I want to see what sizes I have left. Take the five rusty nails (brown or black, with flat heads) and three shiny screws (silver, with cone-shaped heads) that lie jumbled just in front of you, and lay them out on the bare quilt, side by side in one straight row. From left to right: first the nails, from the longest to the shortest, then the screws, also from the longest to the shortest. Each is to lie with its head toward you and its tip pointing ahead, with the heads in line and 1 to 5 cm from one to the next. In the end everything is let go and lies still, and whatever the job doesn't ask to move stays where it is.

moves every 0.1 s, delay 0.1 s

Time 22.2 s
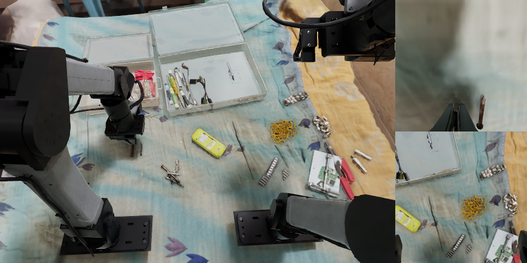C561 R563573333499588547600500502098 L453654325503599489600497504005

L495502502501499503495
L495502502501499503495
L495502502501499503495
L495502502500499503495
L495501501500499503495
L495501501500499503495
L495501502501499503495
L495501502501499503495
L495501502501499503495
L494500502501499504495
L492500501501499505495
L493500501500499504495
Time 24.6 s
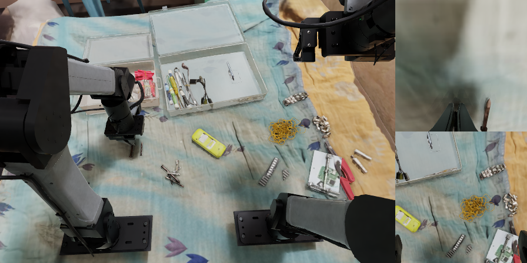C561 R563573333499588547600500502098 L452655325501599488600500505005

L499499502
L499499502
L499499502
L499499502
L499499502
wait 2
L499496505
L499493507
L499495507
L500499503
L500503498
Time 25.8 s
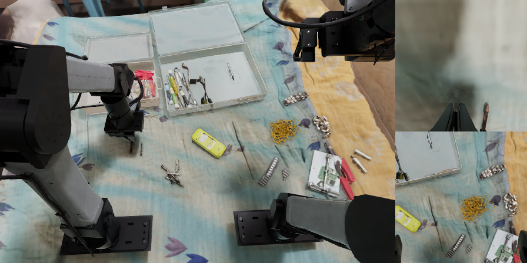C561 R563573333499588547600500502098 L452654327501600491600500505005

L500504496
L500502498
L500501498
L500501498
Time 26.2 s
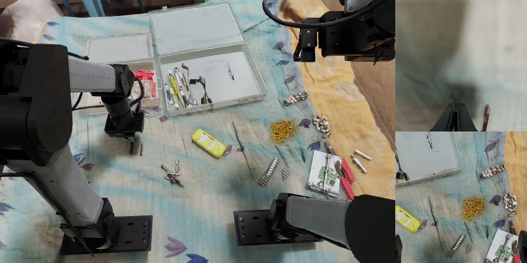C561 R563573333499588547600500502098 L452655327501599489600500505005

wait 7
L500500499500500500514
L500500499500500500513
L500500498500500500510
hold
hold
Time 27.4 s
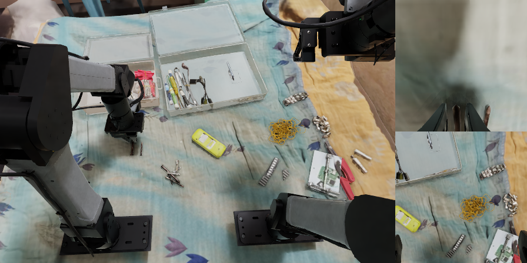C561 R563573333499588547600500502098 L452655327501599489600500505017

hold
L500490500
L500480503502500500500
L500471503
L500462505503500500500
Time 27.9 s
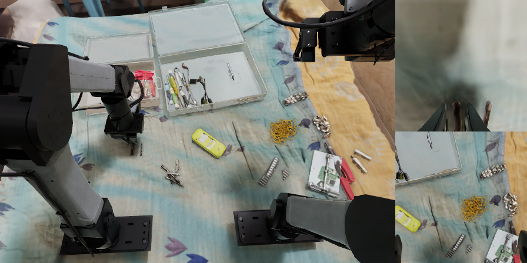C561 R563573333499588547600500502098 L452653326500599487600500505017

L505461501504508500500
L509464494503517501500
L521476482502533501500
L531485475502545501500
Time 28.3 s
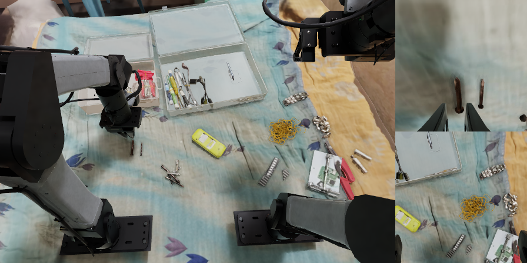C561 R563573333499588547600500502098 L454644326499600492600501494017

L540493467502558500500
L542495465502564499500
L546494467504568496500
L550493469505570492500
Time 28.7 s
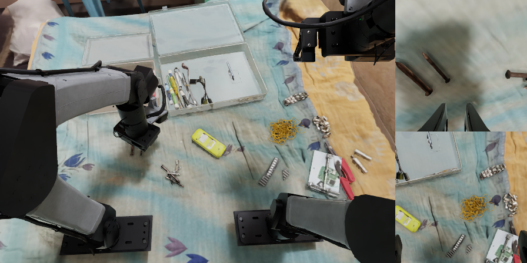C561 R563573333499588547600500502098 L467644313494600492578500438017

L548494472505567492500
L544495474504563492500
L536496480503550493500
L530496484502540493500
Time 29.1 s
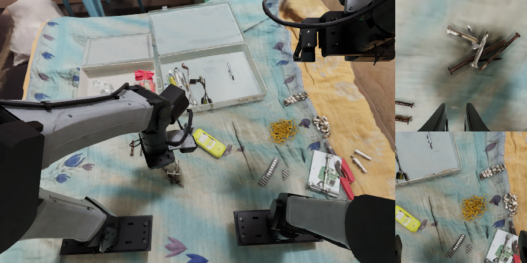C561 R563573333499588547600500502098 L479643303495600497524499403017

L522497492502526493500
L517499496502517494500
L512506499502510494500
L511513499501506494500
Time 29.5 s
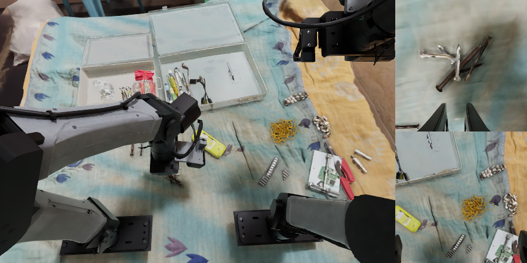C561 R563573333499588547600500502098 L483644302497600499504499400017

L509515499500504495500
L509514499500503496500
L508510501501501497500
L506506502501500497500
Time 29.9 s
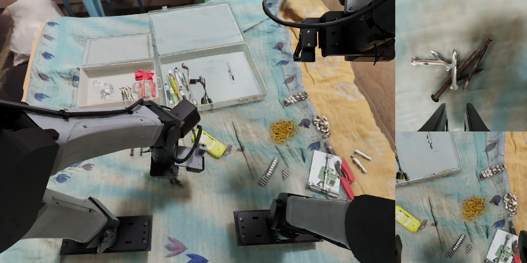C561 R563573333499588547600500502098 L482649301497600499502499400017

L506503502
L505501501
L505501499
L505500499
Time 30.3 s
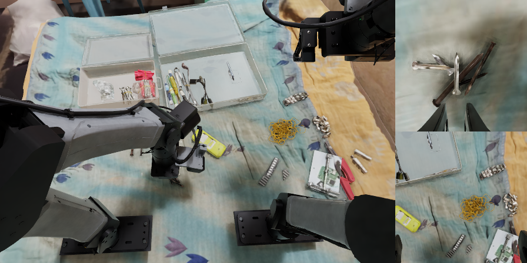C561 R563573333499588547600500502098 L483650301498600500502500400017

L505500498
L505500499
L505500499
L505500499
L505500499
L505500499
L504500499
L504500499
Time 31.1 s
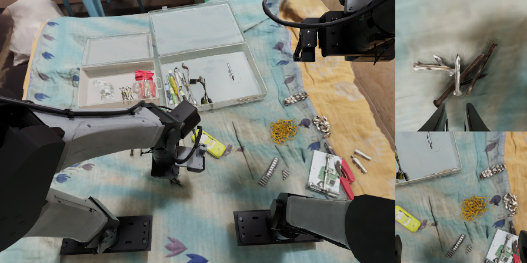C561 R563573333499588547600500502098 L483650302498600500502500400017

L503500498
L503500498
L503500498
L502500498
L502500498
L502500498
L502500498
L502500498
L502500498
L502500498
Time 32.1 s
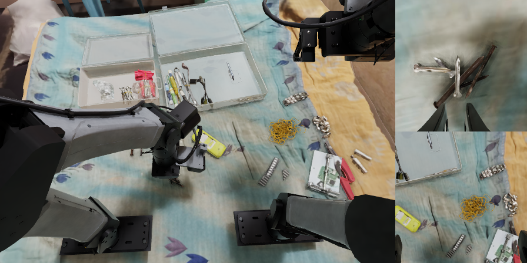C561 R563573333499588547600500502098 L483650302499600500502500400017

hold
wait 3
L500504502500503500500
L501509503501506499500
L500512503501506499500
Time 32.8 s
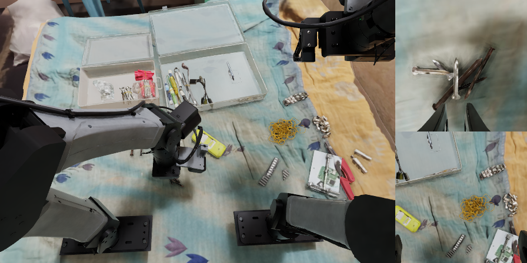C561 R563573333499588547600500502098 L484651301499600499501499400017

L500512502501505500500
L501509502501502500500
L501507503
L500504503
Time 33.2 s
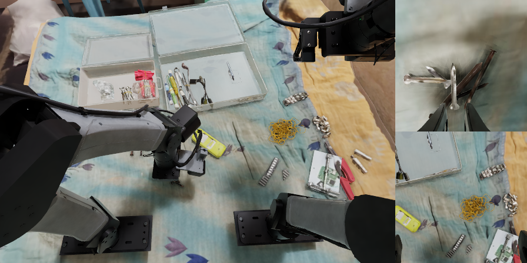C561 R563573333499588547600500502098 L484654301499600499498499400017

L500502502
L500501502
L499501502
hold
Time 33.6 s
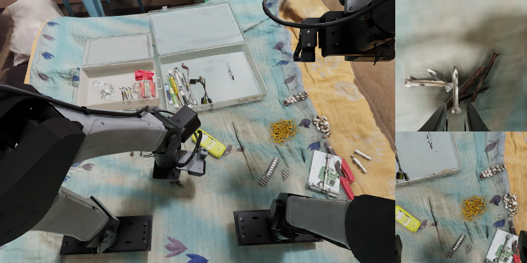C561 R563573333499588547600500502098 L484654301500600500498500400017

hold
hold
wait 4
L499502501500499500500
L499505503500497500500
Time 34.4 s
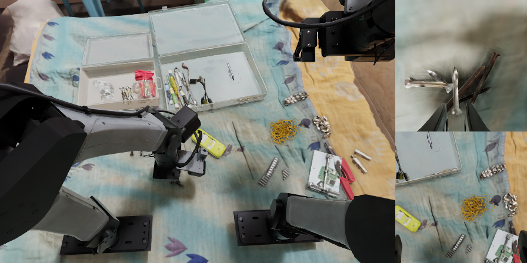C561 R563573333499588547600500502098 L484655301500600500497500400017

L499508502
L499509502
L500507502
L501505502501499500500
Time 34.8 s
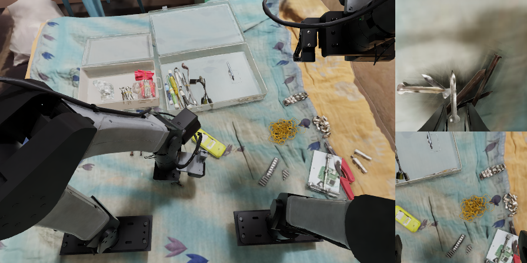C561 R563573333499588547600500502098 L484657301499600499497499400017

L501502502
hold
hold
hold
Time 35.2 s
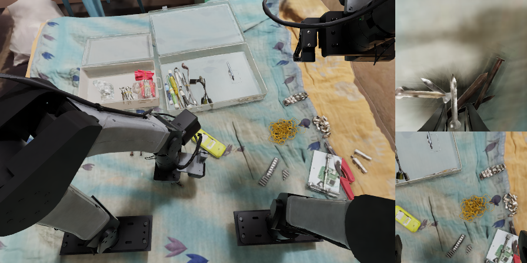C561 R563573333499588547600500502098 L484658301499600499497499400017

hold
L499500501500498500482
L499500501500498500482
L500500501500499500495
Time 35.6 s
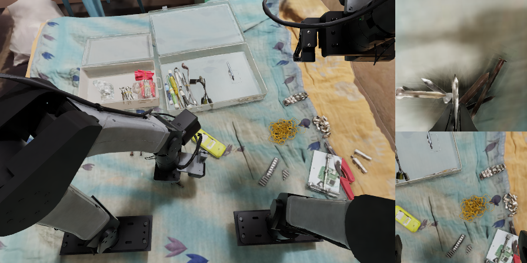C561 R563573333499588547600500502098 L484658301499600499498499400006

L500500501500499500495
L500500501500499500495
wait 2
L501491502
L502482504501499499495
L502473504
L503465504
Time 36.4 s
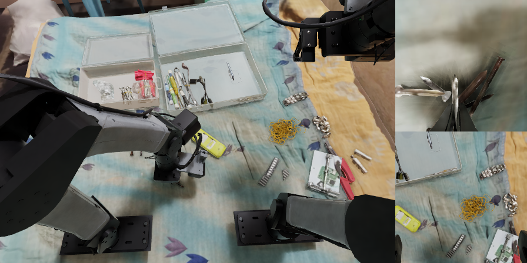C561 R563573333499588547600500502098 L484656301499600499498499400006

L500464505501491497495
L497467505499483496495
L492479509498467494495
L491488513499456492495
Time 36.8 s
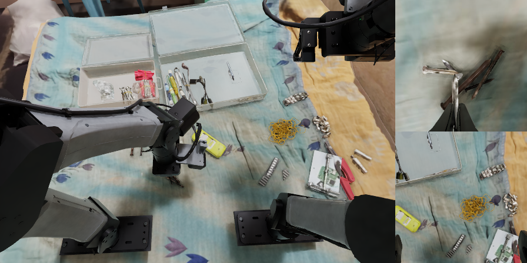C561 R563573333499588547600500502098 L483648304502600501512501401005

L490492519502443489495
L490493524504436488495
L488493527509430489495
L486493531512428491495
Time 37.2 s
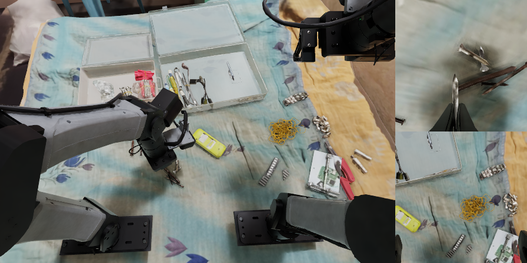C561 R563573333499588547600500502098 L477648309506600505566500425005

L487493531513431492495
L486493532514433494495
L490497528514445495495
L493502524513456497495
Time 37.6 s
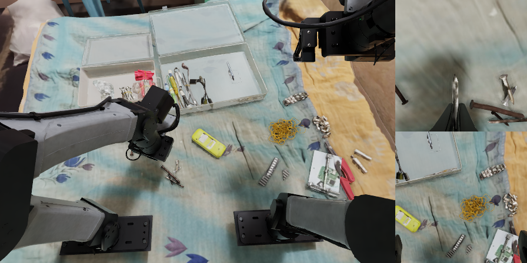C561 R563573333499588547600500502098 L474648315503598518598501479006

L495510518510470498495
L497516515508480499495
L497518511505488500495
L499515510505493500495
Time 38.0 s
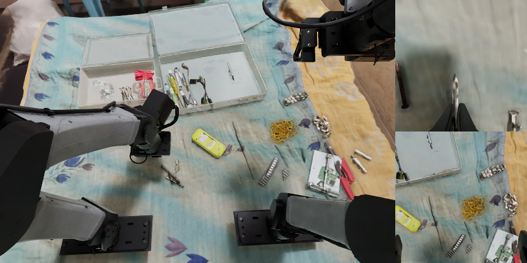C561 R563573333499588547600500502098 L472653317498598522600501504006

L501509510505497499495
L501505508504500499495
L501501507504500500495
L501500506503501500495
